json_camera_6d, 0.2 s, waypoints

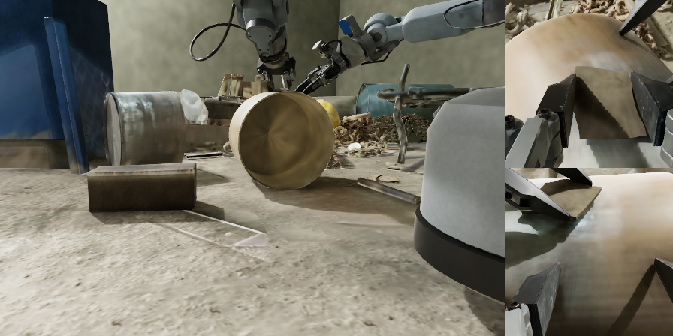R 129 -206 1053, -79 61 -4, -21 -20 96, 71. L 77 -218 1011, 19 30 93, 98 4 -21, 40. Camera 264, 0 -98 -21
{"right": {"position": [0.129, -0.206, 1.053], "rotation": [-0.579, -0.763, -0.287, -0.206, -0.203, 0.957], "gripper": 0.071}, "left": {"position": [0.077, -0.218, 1.011], "rotation": [0.104, -0.953, 0.285, 0.976, 0.043, -0.212], "gripper": 0.040}}

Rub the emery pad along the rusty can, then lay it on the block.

{"right": {"position": [0.133, -0.200, 1.056], "rotation": [-0.593, -0.755, -0.280, -0.198, -0.201, 0.959], "gripper": 0.070}, "left": {"position": [0.072, -0.222, 1.035], "rotation": [0.098, -0.963, 0.252, 0.976, 0.043, -0.213], "gripper": 0.037}}
